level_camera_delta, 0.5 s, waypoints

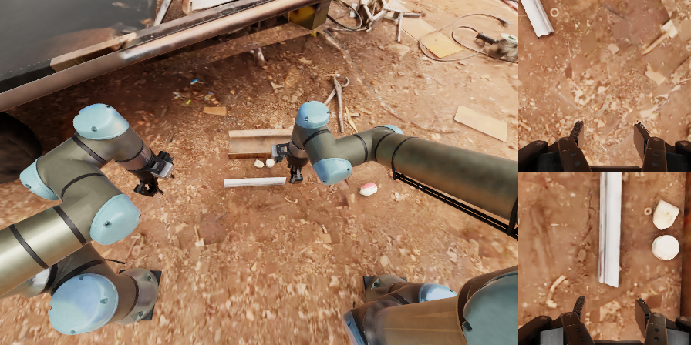R 116 689 333, -4 100 -1, -5 1 100, 56. L -309 616 261, 0 100 0, -35 0 -93, 56. Camera 759, 0 90 44, 100 0 0

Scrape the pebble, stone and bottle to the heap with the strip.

R457547498500500500499 L500500500500500500501
